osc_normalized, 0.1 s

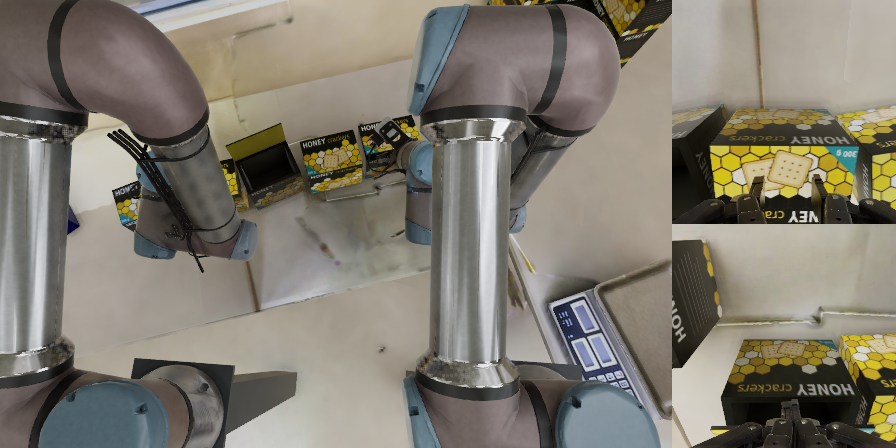R 570 -120 153, 49 11 -86, -21 98 0, 0. L 491 352 155, 30 7 -95, -22 98 0, 42. Camera 76 -2 1160, 30 3 -95, 0 -100 -3

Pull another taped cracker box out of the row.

[-0.006, -0.003, -0.014, 0.000, 0.000, 0.000, 1.00, 0.036, 0.013, -0.002, -0.011, 0.070, 0.010, 0.00]
